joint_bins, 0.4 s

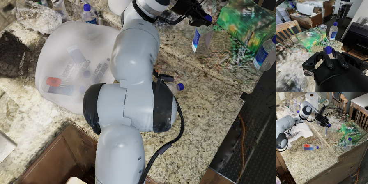R joints 27 41 -10 -63 -50 107 -84, 798 86 292, 38 -72 -58, -88 -47 2, 31. Camera -26 -60 1061, 47 25 -85, 47 -88 0

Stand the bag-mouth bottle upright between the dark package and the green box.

127 128 129 128 126 127 129 1
